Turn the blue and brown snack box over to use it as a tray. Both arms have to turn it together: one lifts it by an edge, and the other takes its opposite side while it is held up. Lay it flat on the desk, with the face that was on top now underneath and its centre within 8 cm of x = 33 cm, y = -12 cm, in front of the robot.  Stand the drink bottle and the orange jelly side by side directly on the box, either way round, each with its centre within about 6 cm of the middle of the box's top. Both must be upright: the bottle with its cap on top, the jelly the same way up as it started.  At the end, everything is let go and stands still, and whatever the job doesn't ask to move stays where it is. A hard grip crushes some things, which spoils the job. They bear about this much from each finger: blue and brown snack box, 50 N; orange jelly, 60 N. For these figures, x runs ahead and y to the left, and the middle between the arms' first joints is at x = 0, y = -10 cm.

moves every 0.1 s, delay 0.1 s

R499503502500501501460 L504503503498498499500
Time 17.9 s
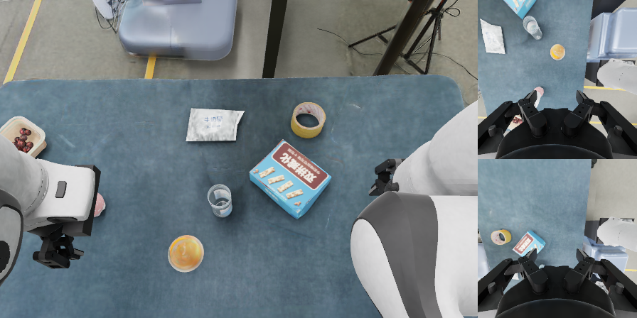C567 R554641281499600501500501400085e554560162 L430646282498600499501499400085e429559164

R499506504500502501460 L509506507497497497500
R497514509501505502460 L520515516492493493500
R496520513502508503460 L528520523489490491500
R494528517502510505460 L532524528487488489500
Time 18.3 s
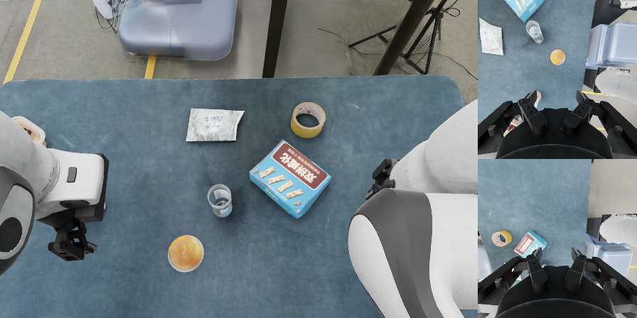C567 R553645284497600502494502400060e554559164 L435650286505600492509491401085e429556173

R494531519502511506460 L533522529488487489500
R493532522502512506460 L533521528488487488500
R493532522503512506462 L535522527487488488500
R492532522503512506471 L535522528486488488500
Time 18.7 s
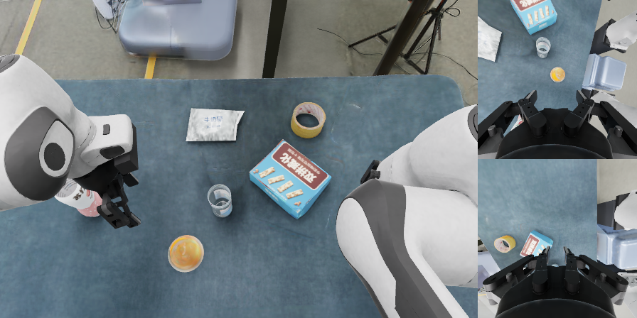C567 R550657291489599506476504403025e554555175 L448661297525594477524471407085e429552200

R492533521503512506479 L535521528487488489500
R492532522502512506488 L535520528487487489500
R492531522502512506500 L536521527487487489500
R492531523503512506500 L536521528487488488500
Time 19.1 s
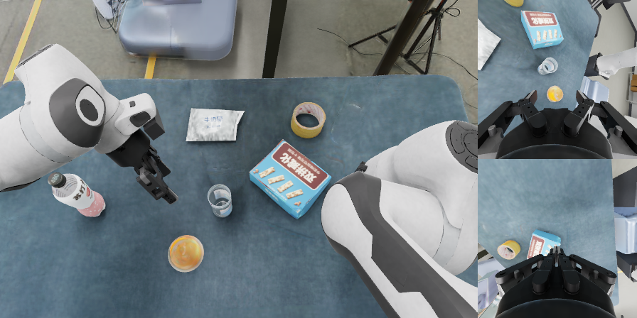C567 R547671300482598512459504409001e555552190 L463670309545583467534450421085e431556225

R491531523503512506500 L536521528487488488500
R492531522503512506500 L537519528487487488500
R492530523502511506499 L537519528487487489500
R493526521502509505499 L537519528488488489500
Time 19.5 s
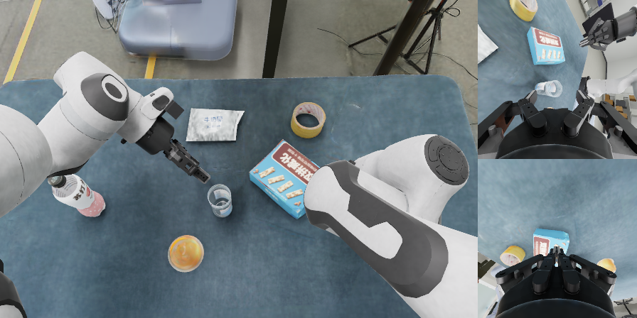C567 R544684308477595519442502419001e554552207 L477679320566566464537430439085e432565245

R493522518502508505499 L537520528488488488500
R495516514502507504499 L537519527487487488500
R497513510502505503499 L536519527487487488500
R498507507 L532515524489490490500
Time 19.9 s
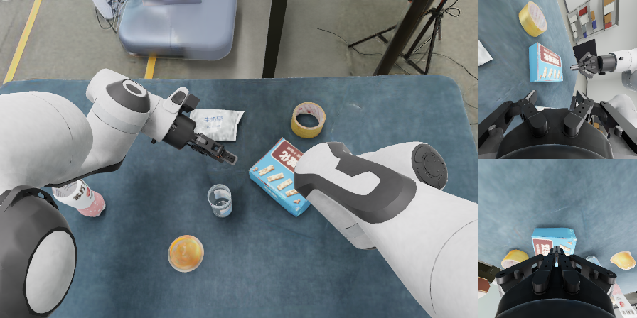C567 R541692315473593524433500426001e552554220 L493688331582547467533414460085e432578259

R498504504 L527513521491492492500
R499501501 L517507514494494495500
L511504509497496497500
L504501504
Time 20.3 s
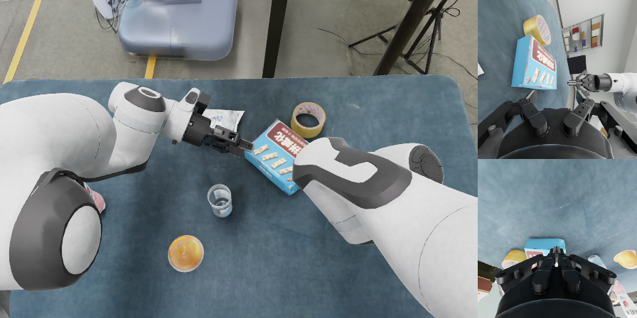C567 R541694316473593525432500427001e551555223 L502693338590535472527408473085e433588267

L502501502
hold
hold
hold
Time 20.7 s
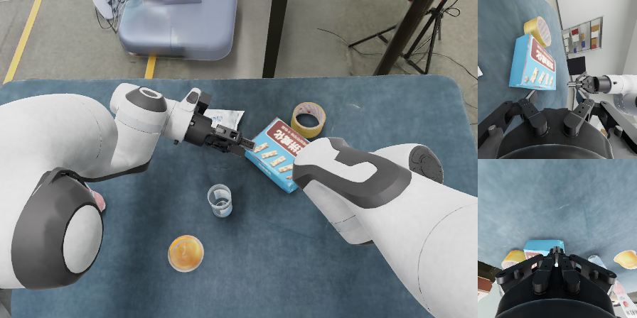C567 R541694316473593525432500427001e551555223 L503693339590534473527407474085e433589268

hold
R499500510500501500499 L495499505500497499500
R498500520 L489497509501495498500
R495500536500502500499 L478500514503491497500
R492501543 L473502516504489496500
R492501534 L479504511503491497500
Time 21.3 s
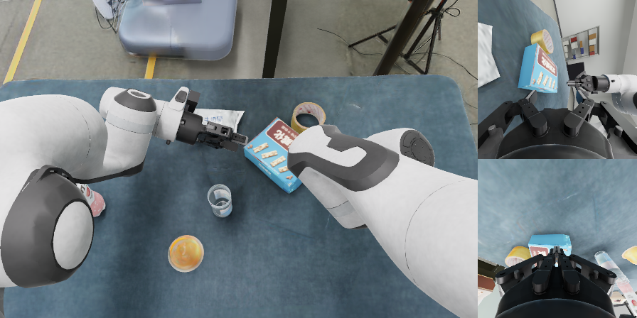C567 R539694326473593526430500428001e550557229 L496693344593532483527407474085e430588268

R494501521499501500499 L488504505502495498500
R499500505 L499502502
R500498502
hold
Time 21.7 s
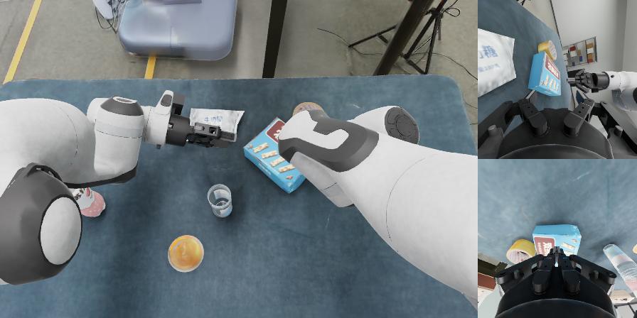C567 R537694334474593526430500429001e549560235 L492694346595530490526407474085e427588268

hold
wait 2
R500507499
R500515499
R501523500500499500499
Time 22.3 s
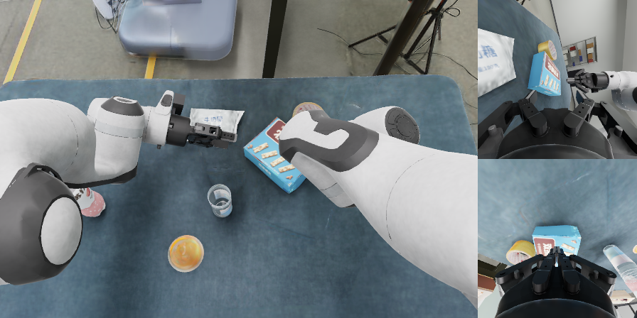C567 R537696333474593526430500429001e549561236 L492694346595530490526407474085e427588268

R501523502
R501515503
R501509501
R501506500
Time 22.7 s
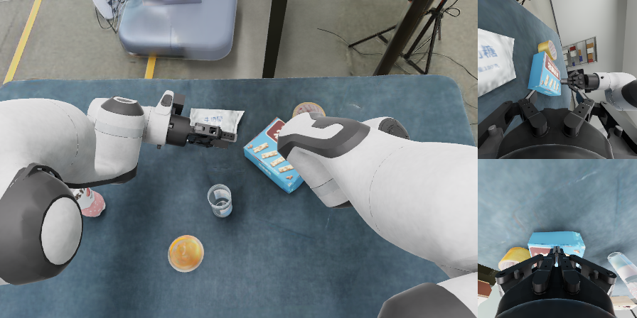C567 R537703333474593525430499428001e548564241 L492694346595530490526407474085e427588268

R502508498
R504507497
R506507495
R507508494
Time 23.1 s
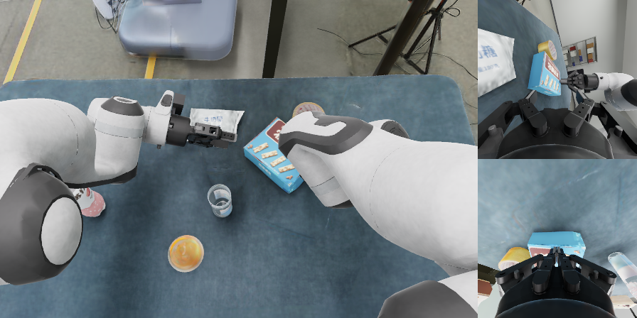C567 R537704333473593526430500428001e548564242 L492694346595530490526407474085e427588268

R508508492
R510508491 L501500500
R510508490 L502501499
R510509490 L506502499
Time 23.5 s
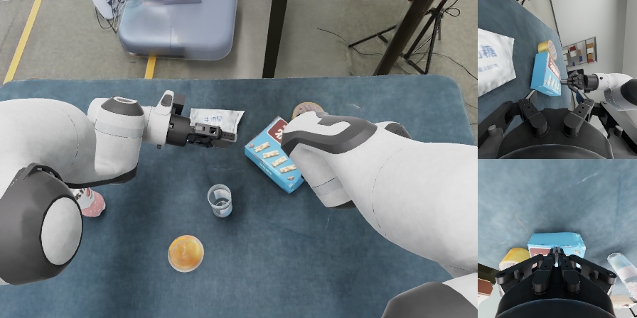C567 R538704333473592526430500428001e549564241 L492694346595530490526407474085e427588268

R510509490 L509504499
R510509490 L512504499
R510509490 L511505499
R508509491 L510505499
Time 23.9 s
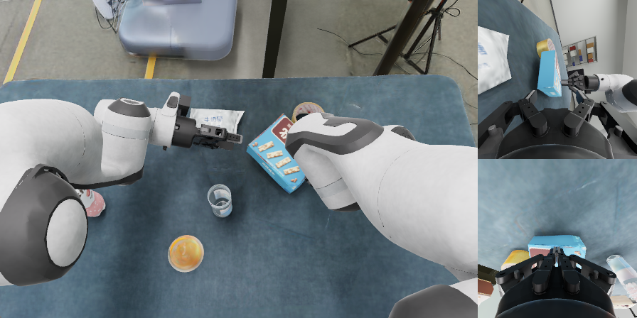C567 R540704331473592526430500428001e549563241 L496695345595530490526407474085e429589268

R506508493 L510505500
R503508495 L511505499
R503508495 L512505500500499500500
R503508495 L516506500
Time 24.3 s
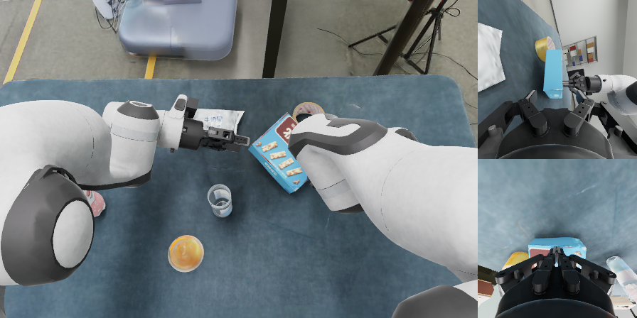C567 R541704330473593526430500428001e550563240 L500697345595530490526407474085e430589268

R503508495 L519507499
R503508495 L522508498
R503508495 L521508500
R503508495 L516506501
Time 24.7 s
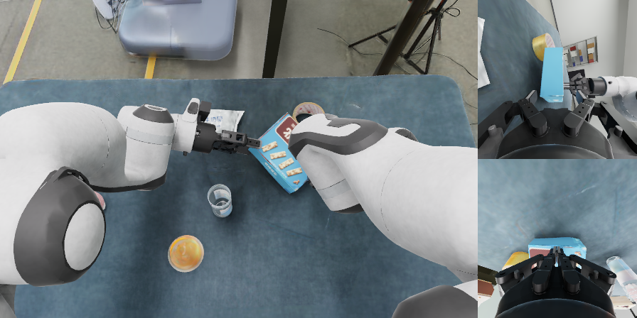C567 R541704330473593526430500428001e550563240 L508699344595530490526407474085e433591269

R503508495 L513505501
R503508495 L506503501
R503508495 L502502501
R503507496 L500501502
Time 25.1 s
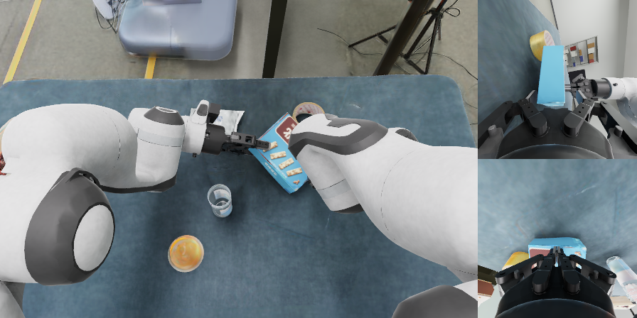C567 R541704330473593526430500428001e550563240 L512701344595530490527407474085e435592270

R503507496
R503508496
R503507496
R503507496
R503508496
R503507496
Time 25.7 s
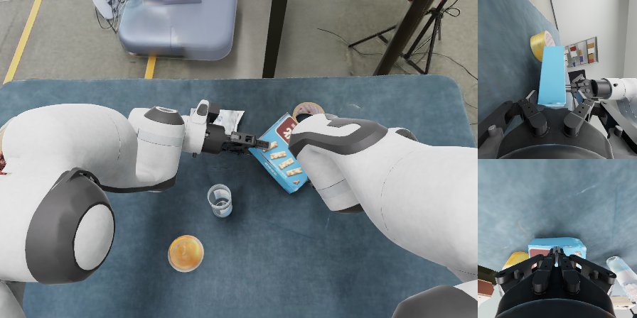C567 R541704330473593526430500428001e550563240 L512701344595530491526407474085e435592270

R503507496
R503508496
R503507496
R503507496
R503507496 L500500500499500500460
R503508496 L500501500499500500460
R503507496 L500501501500500499460
R503507496 L500501501499500499460
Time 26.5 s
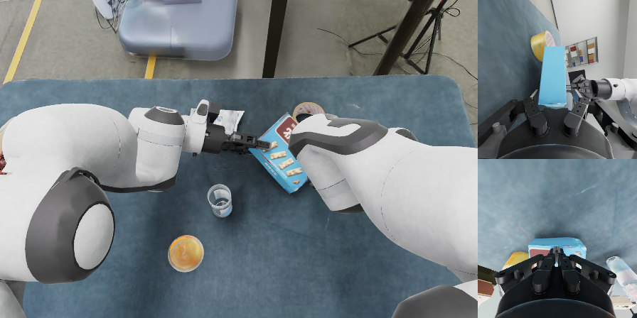C567 R541704330473593526430500428001e550563240 L512701344595530490526407474068e435593270

R503507496 L500500501499500499460
R502507496 L500501501499500499460
R504502494 L501500500499501499460
R505494493 L502499501499500498460
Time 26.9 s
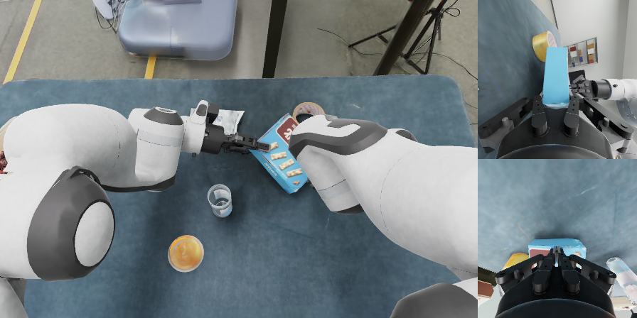C567 R542705330473593526430500428001e550563240 L512702344595529490526407475043e434594271

R513488485501498502499 L502498501499500498460
R517484481503497506499 L501497501499500499460
R524485473506496510499 L500484501
R525488468508495512499 L501472500
